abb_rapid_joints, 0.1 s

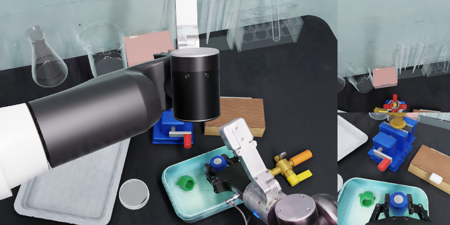R joints -6 14 -18 -112 11 48 -4, 448 -96 62, 74 26 -62, 37 -93 4, 33. L joints -93 11 96 -84 -130 10 67, 581 -32 258, 74 -5 -67, -7 -100 0, 19. Camera 98 59 852, 52 -8 -85, -15 -99 0
T_ROB_R: MoveAbsJ [-5.6,14.1,-18.3,-111.6,10.8,48.2,-4.4], vmax, fine, tool0;
T_ROB_R: g_MoveTo 32.5;
T_ROB_L: MoveAbsJ [-92.7,11.4,96.1,-83.5,-129.5,9.8,67.3], vmax, fine, tool0;
T_ROB_L: g_MoveTo 19.3;

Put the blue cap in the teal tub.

T_ROB_R: MoveAbsJ [-6.0,13.9,-18.9,-109.9,10.4,46.4,-4.7], vmax, fine, tool0;
T_ROB_R: g_MoveTo 18.2;
T_ROB_L: MoveAbsJ [-92.7,10.6,96.1,-82.8,-129.7,9.7,67.5], vmax, fine, tool0;
T_ROB_L: g_MoveTo 18.4;
